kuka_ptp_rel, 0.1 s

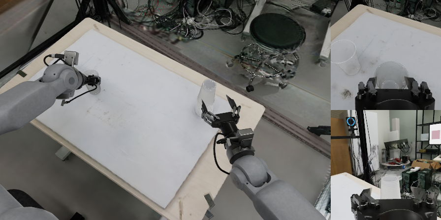R joints 2 70 -63 80 69 7 17, 642 193 192, 68 72 -17, 72 -69 -2, 87. L joints 39 -10 10 -79 -105 29 -23, 515 669 90, 55 28 -79, 46 -89 1, 63. Camera 92 27 1004, 44 29 -85, 56 -83 0

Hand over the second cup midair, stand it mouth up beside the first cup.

R: PTP_REL {A1 0.03, A2 -0.01, A3 -0.26, A4 -0.07, A5 -0.35, A6 -0.08, A7 0.06}
R: GRIP(87.8)
L: PTP_REL {A1 0.04, A2 -0.22, A3 0.05, A4 0.25, A5 0.24, A6 -0.12, A7 0.15}
L: GRIP(60.3)
